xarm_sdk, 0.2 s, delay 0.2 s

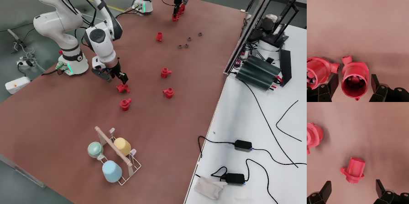R 385 -558 113, 3 20 -98, -99 13 0, 84. L 334 532 58, -1 -1 -100, 12 -99 1, 60. Camera 853 -1126 859, -22 56 -80, 89 44 6
right.set_servo_cartesian([385.1, -558.2, 113.0, -179.9, 11.8, -97.2])
right.set_gripper_position(844)
left.set_servo_cartesian([334.2, 532.4, 58.3, 179.6, 0.7, 7.0])
left.set_gripper_position(603)

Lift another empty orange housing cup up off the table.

right.set_servo_cartesian([380.8, -563.3, 91.7, -179.6, 17.6, -105.2])
right.set_gripper_position(850)
left.set_servo_cartesian([337.9, 526.0, 91.8, 179.5, 0.6, 7.0])
left.set_gripper_position(604)
